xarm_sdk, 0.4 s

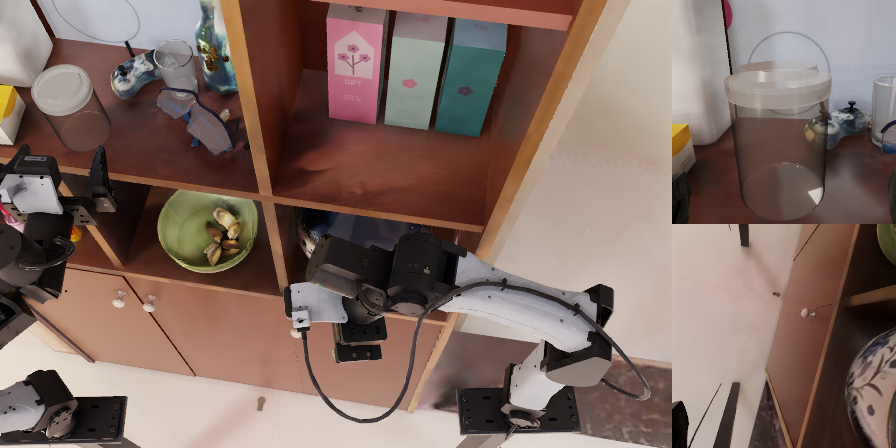R 77 -78 287, 9 39 -92, 98 11 14, 97. L 258 283 449, 100 -3 8, -3 -100 -2, 97. Camera -243 -73 1215, 45 -1 -89, -2 -100 0
right.set_servo_cartesian([77.4, -78.4, 286.6, 171.2, -21.7, 99.9])
right.set_gripper_position(839)
left.set_servo_cartesian([258.4, 283.0, 448.9, -13.7, -85.4, -168.2])
left.set_gripper_position(843)

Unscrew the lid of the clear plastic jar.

right.set_servo_cartesian([77.6, -78.4, 286.5, 171.1, -21.6, 100.0])
right.set_gripper_position(845)
left.set_servo_cartesian([252.6, 287.8, 460.3, -8.6, -84.7, -173.1])
left.set_gripper_position(847)
